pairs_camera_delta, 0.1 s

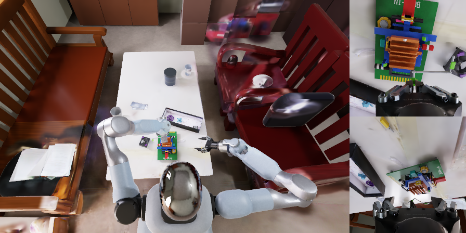R 156 188 1271, -73 2 68, -43 76 -48, 78. L -92 136 1391, -6 25 97, -99 12 -9, 7. Camera 1383, 2 -53 -85

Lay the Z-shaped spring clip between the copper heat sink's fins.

R: position x=+0 y=+0 z=+0 grip=+1 | L: position x=+21 y=+5 z=-9 rotation rx=-1.0 ry=+1.1 rz=+2.1 grip=-7
